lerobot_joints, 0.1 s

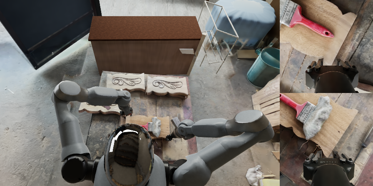R joints 60 40 -139 126 113 -21 14, 303 -233 30, 11 20 -97, 54 -83 -11, 36. L joints 146 64 -79 -95 -10 1 49, 453 69 28, 4 -9 -100, -44 89 -10, 40. Camera -118 -22 1235, 55 1 -83, 6 -100 3
{"right_j1.pos": 60.1, "right_j2.pos": 39.8, "right_j3.pos": -139.0, "right_j4.pos": 126.2, "right_j5.pos": 112.5, "right_j6.pos": -21.4, "right_j7.pos": 13.9, "right_grip.pos": 36, "left_j1.pos": 145.6, "left_j2.pos": 64.3, "left_j3.pos": -78.8, "left_j4.pos": -95.3, "left_j5.pos": -9.9, "left_j6.pos": 1.2, "left_j7.pos": 49.2, "left_grip.pos": 39}

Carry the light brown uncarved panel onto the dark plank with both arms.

{"right_j1.pos": 63.4, "right_j2.pos": 39.0, "right_j3.pos": -139.4, "right_j4.pos": 127.6, "right_j5.pos": 112.9, "right_j6.pos": -22.3, "right_j7.pos": 13.4, "right_grip.pos": 0, "left_j1.pos": 144.2, "left_j2.pos": 63.7, "left_j3.pos": -80.1, "left_j4.pos": -96.7, "left_j5.pos": -11.1, "left_j6.pos": 0.6, "left_j7.pos": 49.9, "left_grip.pos": 0}
